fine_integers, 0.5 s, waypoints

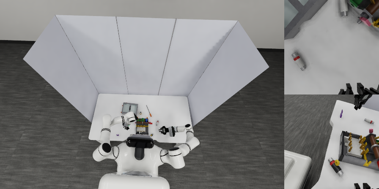R 285 -205 91, 6 74 -66, 95 17 27, 12. L 289 182 115, -2 28 -96, -68 -71 -19, 17. Camera -82 -11 1504, 50 2 -87, 6 -100 1
28549,-20498,9107,-15027,-20318,-9609,1196,28880,18179,11501,-26816,10429,1841,1711

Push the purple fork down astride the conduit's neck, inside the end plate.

28540,-20498,9098,-15036,-20310,-9606,1083,22958,26178,10113,-21789,16950,5251,1628
